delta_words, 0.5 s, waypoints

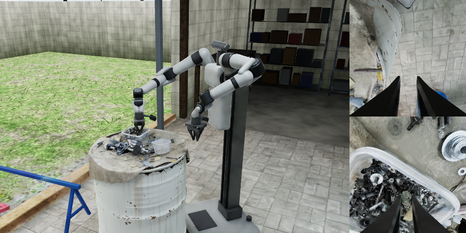R -226 771 1835, 0 100 1, 13 1 -99, 14. L 115 692 1541, 0 100 -1, 83 -1 -56, 21. Camera 823, 0 34 94, 100 0 0

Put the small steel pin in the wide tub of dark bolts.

R right 48 up 46 near 23 tipnear 1 ccw 10 tipleft 1 open 5 L right 0 tipaway 0 close 1
